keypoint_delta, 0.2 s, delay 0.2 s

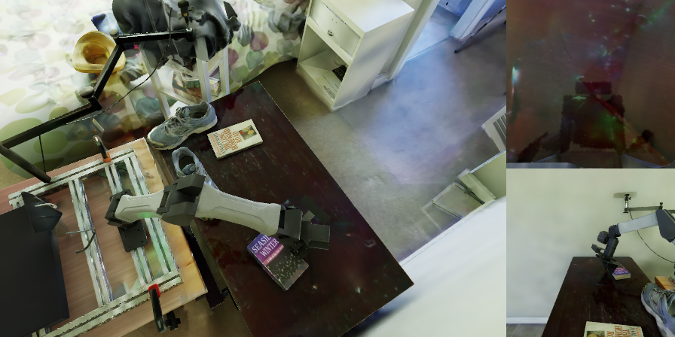R 108 911 199, 24 93 27, 70 2 -71, 73. Camera 932, 0 90 44, 100 0 0

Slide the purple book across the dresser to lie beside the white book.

R459494452456506483496504522
